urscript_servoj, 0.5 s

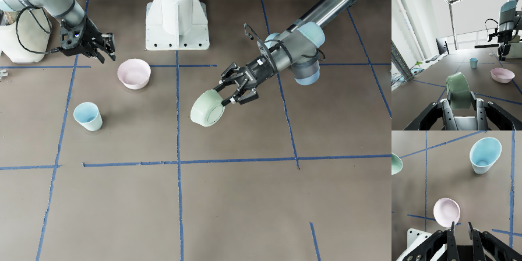R joints 21 -91 122 -62 108 80, 255 -241 108, -1 29 -96, -1 -96 -29, 37. L joints -29 -109 -84 -185 -95 -11, 448 124 154, 37 -82 -43, -93 -35 -13, 51. Camera 854 -7 804, -41 7 -91, 6 100 5
servoj([0.3694, -1.5878, 2.1325, -1.0752, 1.8847, 1.3948]) # right
rq_move(147) # right
servoj([-0.5089, -1.9030, -1.4664, -3.2239, -1.6573, -0.1985]) # left
rq_move(106) # left

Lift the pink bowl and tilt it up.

servoj([0.3376, -1.6071, 2.1220, -1.0649, 1.8444, 1.4112]) # right
rq_move(145) # right
servoj([-0.4671, -1.8846, -1.5284, -3.0028, -1.5748, 0.7573]) # left
rq_move(222) # left
